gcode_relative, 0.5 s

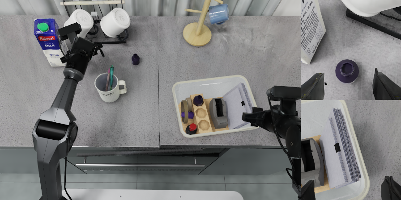R 269 -321 222, 61 -6 -79, -8 -100 1, 60. L 557 275 102, 54 29 -79, 48 -87 1, 44. Camera -3 8 849, 44 0 -90, 1 -100 1

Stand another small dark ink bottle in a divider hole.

T1 G91 G1 X0.0 Y0.0 Z0.0 A0.0 B0.0 C0.0 S58.8
T2 G91 G1 X-0.2 Y0.1 Z-0.8 A0.0 B0.0 C0.0 S44.9
